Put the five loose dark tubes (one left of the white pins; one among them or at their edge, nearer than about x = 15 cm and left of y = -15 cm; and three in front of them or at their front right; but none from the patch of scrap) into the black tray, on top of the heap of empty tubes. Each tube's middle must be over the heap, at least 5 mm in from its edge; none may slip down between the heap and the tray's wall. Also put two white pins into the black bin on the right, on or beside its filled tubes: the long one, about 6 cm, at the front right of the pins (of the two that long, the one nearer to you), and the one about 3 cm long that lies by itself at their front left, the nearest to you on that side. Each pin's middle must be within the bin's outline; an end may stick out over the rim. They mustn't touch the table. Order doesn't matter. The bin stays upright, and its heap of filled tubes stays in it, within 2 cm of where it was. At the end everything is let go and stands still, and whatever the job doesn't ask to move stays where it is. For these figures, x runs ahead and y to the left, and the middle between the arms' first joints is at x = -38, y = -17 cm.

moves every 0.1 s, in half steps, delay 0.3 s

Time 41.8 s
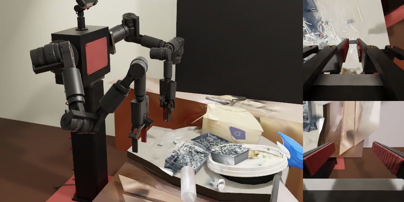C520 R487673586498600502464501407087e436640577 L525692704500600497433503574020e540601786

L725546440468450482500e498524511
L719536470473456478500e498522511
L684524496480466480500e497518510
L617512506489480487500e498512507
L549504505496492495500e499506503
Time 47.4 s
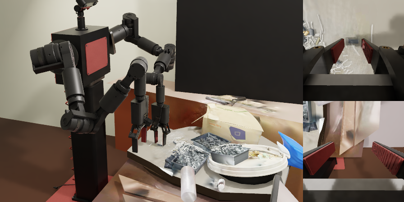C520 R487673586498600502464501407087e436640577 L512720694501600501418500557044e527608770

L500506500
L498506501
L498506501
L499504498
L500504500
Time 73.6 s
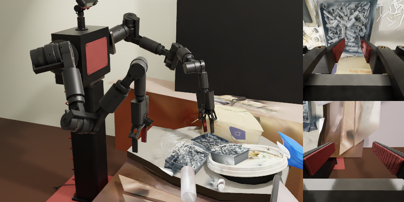C520 R487673586498600502464501407087e436640577 L577699699514598485434520572059e538608788

L497482510
hold
hold
hold
hold
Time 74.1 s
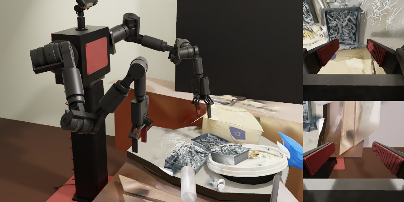C520 R487673586498600502464501407087e436640577 L573687706515598485434521572068e544604799

hold
hold
hold
hold
hold
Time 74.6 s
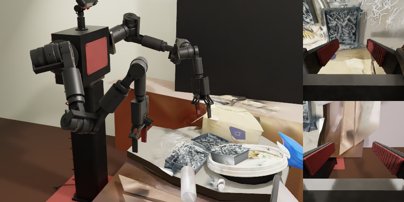C520 R487673586498600502464501407087e436640577 L573687706515598485434521572068e544604799

hold
hold
hold
hold
hold
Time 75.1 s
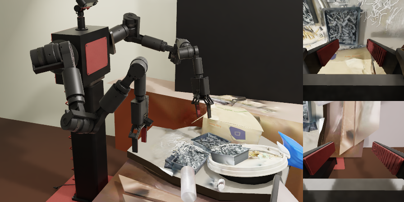C520 R487673586498600502464501407087e436640577 L573687706515598485434521572068e544604799

done
